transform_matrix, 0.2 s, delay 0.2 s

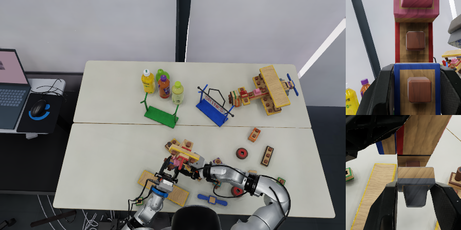R 260 35 151, 24 88 -41, 95 -31 -10, 31. L 263 58 229, 83 -41 39, -32 -91 -27, 31. Camera 41 49 1048, 44 2 -90, 2 -100 -2
right matrix: 0.213 0.946 0.245 0.260 0.363 -0.309 0.879 0.035 0.907 -0.099 -0.409 0.151; gripper: 0.031
left matrix: -0.463 -0.321 0.826 0.263 -0.098 -0.908 -0.407 0.058 0.881 -0.269 0.389 0.229; gripper: 0.031

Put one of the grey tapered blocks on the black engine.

right matrix: 0.211 0.946 0.247 0.261 0.366 -0.310 0.877 0.037 0.906 -0.095 -0.412 0.151; gripper: 0.017
left matrix: -0.463 -0.320 0.826 0.263 -0.097 -0.909 -0.406 0.058 0.881 -0.268 0.390 0.229; gripper: 0.017
